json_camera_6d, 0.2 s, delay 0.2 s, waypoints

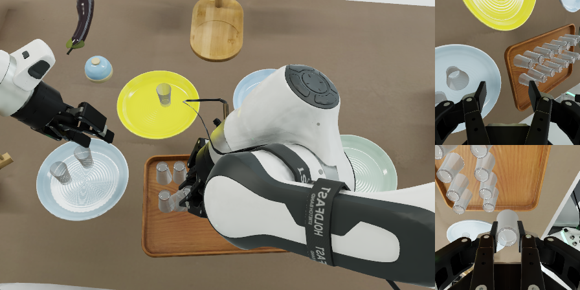R -52 84 754, -45 43 78, 4 88 -47, 26. L -223 -10 827, 54 42 72, 83 -12 -55, 61. Camera 850, 2 -49 -87
{"right": {"position": [-0.052, 0.084, 0.754], "rotation": [0.890, 0.183, 0.418, 0.039, 0.882, -0.469], "gripper": 0.026}, "left": {"position": [-0.223, -0.010, 0.827], "rotation": [0.148, -0.898, 0.415, 0.827, -0.118, -0.550], "gripper": 0.061}}

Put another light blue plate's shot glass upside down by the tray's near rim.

{"right": {"position": [-0.085, 0.110, 0.760], "rotation": [0.971, 0.084, 0.225, 0.036, 0.876, -0.482], "gripper": 0.000}, "left": {"position": [-0.273, 0.021, 0.831], "rotation": [0.159, -0.887, 0.433, 0.917, -0.030, -0.398], "gripper": 0.061}}
